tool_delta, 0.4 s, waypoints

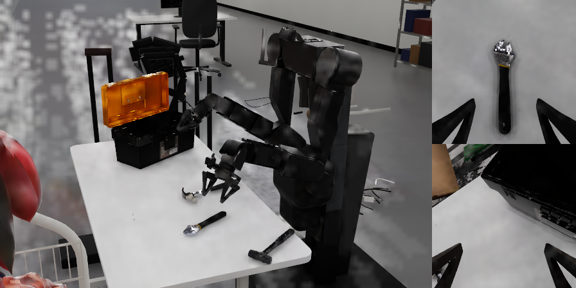R -144 660 1992, -75 61 -25, 0 38 92, 99. L -8 733 1518, -42 78 -46, -74 0 67, 75. Camera 822, 0 34 94, 100 0 0

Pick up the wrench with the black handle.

R501498500 L499500582501498500473
